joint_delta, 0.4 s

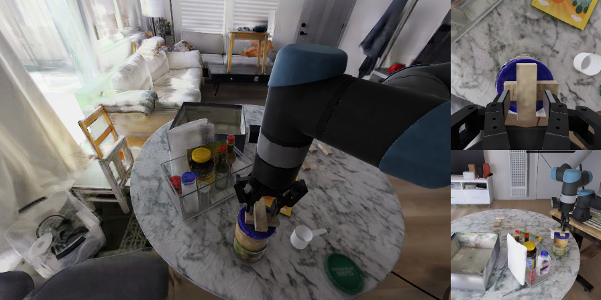R joints -175 -84 112 -117 -90 47, 474 179 181, 0 -1 -100, -67 -74 1, 40. Camera 359 396 516, 59 -51 -63, -62 -78 6

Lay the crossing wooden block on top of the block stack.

R422478488533501420501
